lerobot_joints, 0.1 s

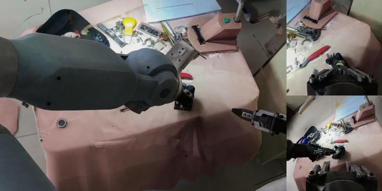R joints -84 24 -3 137 85 8 34, 315 -125 152, 68 39 -62, -4 -83 -56, 40. L joints -26 -64 95 -100 -94 20 -20, 430 -49 52, 26 -43 -87, -86 -51 0, 7. Camera 47 200 847, 45 -17 -88, -26 -96 5
{"right_j1.pos": -84.1, "right_j2.pos": 23.7, "right_j3.pos": -2.9, "right_j4.pos": 137.3, "right_j5.pos": 84.9, "right_j6.pos": 8.1, "right_j7.pos": 33.6, "right_grip.pos": 39, "left_j1.pos": -25.6, "left_j2.pos": -63.8, "left_j3.pos": 95.3, "left_j4.pos": -99.7, "left_j5.pos": -94.4, "left_j6.pos": 20.2, "left_j7.pos": -19.8, "left_grip.pos": 7}

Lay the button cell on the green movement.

{"right_j1.pos": -84.1, "right_j2.pos": 23.7, "right_j3.pos": -2.9, "right_j4.pos": 137.3, "right_j5.pos": 84.9, "right_j6.pos": 8.1, "right_j7.pos": 33.6, "right_grip.pos": 38, "left_j1.pos": -25.6, "left_j2.pos": -63.7, "left_j3.pos": 95.4, "left_j4.pos": -99.7, "left_j5.pos": -94.3, "left_j6.pos": 20.2, "left_j7.pos": -19.5, "left_grip.pos": 1}
